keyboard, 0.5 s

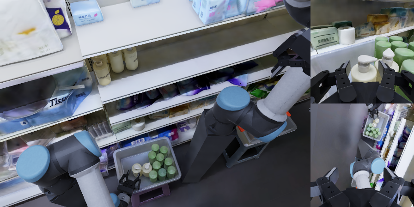R 270 337 236, -1 99 10, -58 -9 81, 85. L -139 1418 328, 28 26 92, 96 -1 -29, 54. Camera 939, 0 85 52, 100 0 0

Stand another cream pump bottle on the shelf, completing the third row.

L> d5 f16 w15 x1
